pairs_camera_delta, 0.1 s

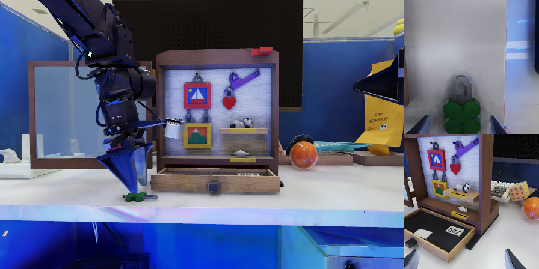R 243 -64 362, -47 -2 88, 88 -2 47, 67. L -109 82 439, 25 97 3, -5 4 -100, 46. Camera 124, 0 -100 -3

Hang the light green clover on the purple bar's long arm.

R: position x=+0 y=+0 z=+0 grip=+1 | L: position x=+1 y=+11 z=+1 rotation rx=-0.2 ry=+0.2 rz=+0.5 grip=-1
